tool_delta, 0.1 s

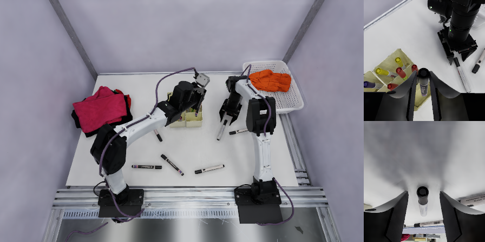R 228 955 559, -7 98 -16, 90 -1 -43, 46. L 75 736 557, 60 37 71, 76 3 -65, 18. Camera 970, -1 86 51, 100 2 0

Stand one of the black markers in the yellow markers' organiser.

R500500500500500500501 L489500514500506500496
